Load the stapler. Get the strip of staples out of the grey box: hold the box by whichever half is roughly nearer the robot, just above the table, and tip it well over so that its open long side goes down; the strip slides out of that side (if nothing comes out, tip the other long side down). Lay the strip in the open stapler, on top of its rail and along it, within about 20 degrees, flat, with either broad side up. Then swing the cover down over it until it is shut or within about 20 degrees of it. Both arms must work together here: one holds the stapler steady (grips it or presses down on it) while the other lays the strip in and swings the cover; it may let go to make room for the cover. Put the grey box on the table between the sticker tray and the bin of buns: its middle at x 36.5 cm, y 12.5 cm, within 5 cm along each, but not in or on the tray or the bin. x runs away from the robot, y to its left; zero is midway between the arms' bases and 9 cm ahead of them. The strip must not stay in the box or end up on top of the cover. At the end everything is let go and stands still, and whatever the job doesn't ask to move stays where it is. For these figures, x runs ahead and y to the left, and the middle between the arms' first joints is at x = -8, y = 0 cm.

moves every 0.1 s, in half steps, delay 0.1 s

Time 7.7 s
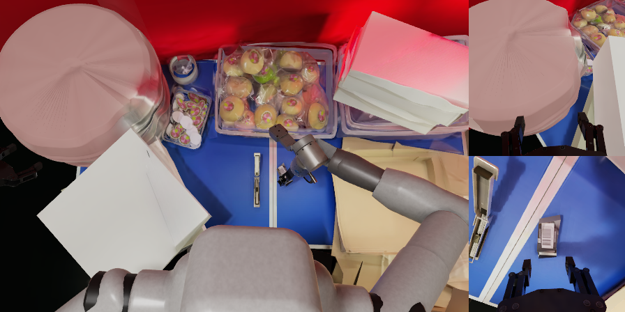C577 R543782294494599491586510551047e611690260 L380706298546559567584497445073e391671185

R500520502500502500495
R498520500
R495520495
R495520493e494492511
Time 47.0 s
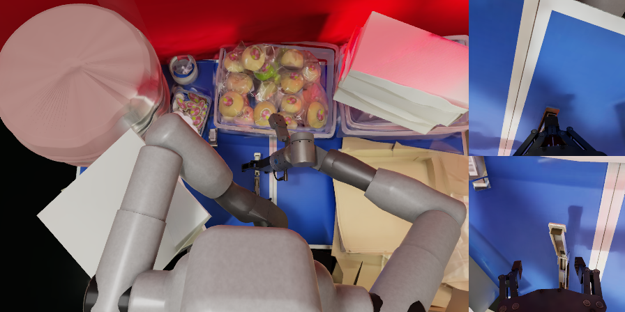C577 R515775305451587499587549500072e608695259 L518786275500598521405507468000e469670295

R493516545500506538500 L498504500
R488520527499504520500
R475506506500500510500
R474496496 L498502500
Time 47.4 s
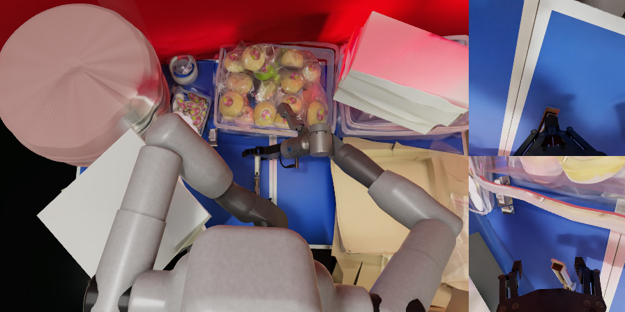C577 R514778312437577501577563499072e608699255 L518787275500598521405507468000e469670295

R484476487
R493462481 L498500500
R500458476
R500460472e520500473
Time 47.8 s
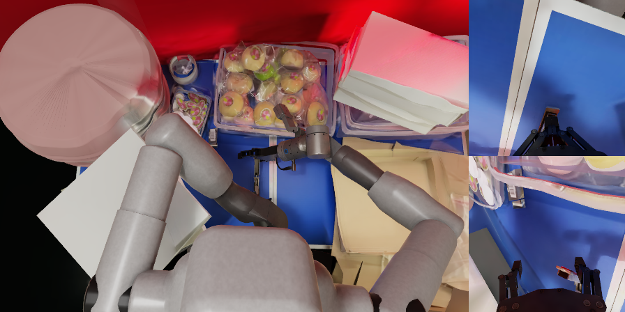C577 R511772308436577501577564498072e609698254 L518786275500598521405507468000e469670295

R499466464e519506468
R499474455
R499484449
R501488450 L500502500
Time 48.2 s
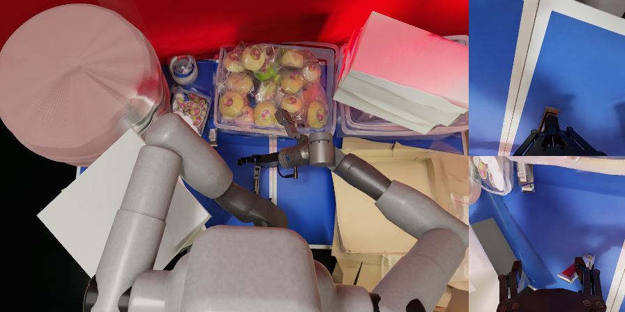C577 R511766302436576502576564499072e612698249 L518786275500598521405507468000e469670295

R500498447
R500506445e512510463
R499514449e508514463
R501516456
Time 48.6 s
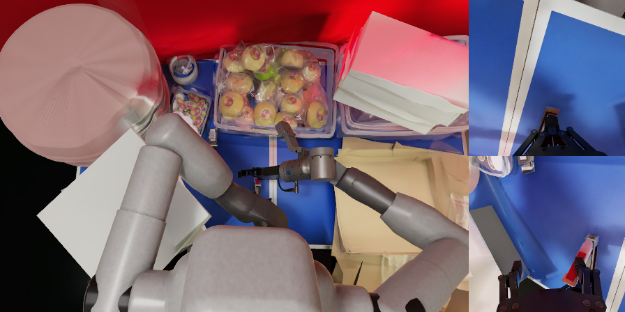C577 R511766292436576502576564499072e616698243 L518786275500598521405507469000e469670295

R502510476
R500502488
R497498495
R499500496
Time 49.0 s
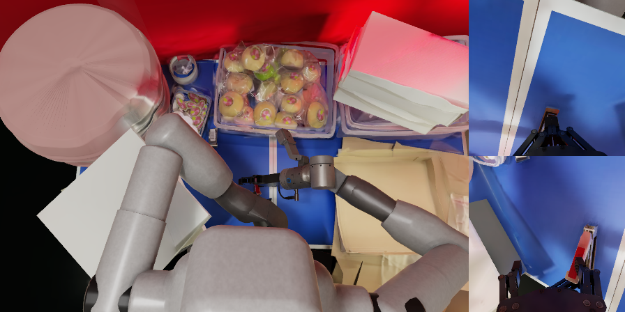C577 R511767289436577502577564499072e616699241 L518786275500598521405507469000e469670295

hold
L500504500
hold
L500502500
